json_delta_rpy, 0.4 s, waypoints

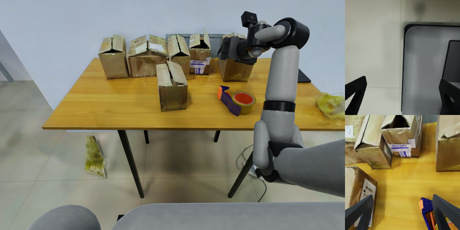R 652 -149 210, 80 22 -56, 11 -97 -24, 73. L 172 239 -340, 15 1 -99, 1 -100 0, 89. Base. Camera 63 58 481, 72 -1 -69, -1 -100 0

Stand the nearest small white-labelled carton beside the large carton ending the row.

{"right": {"position": {"x": -5.9, "y": 58.5, "z": -5.6}, "rotation": {"roll": -0.5, "pitch": 0.0, "yaw": 1.0}, "grip": 0.88}}
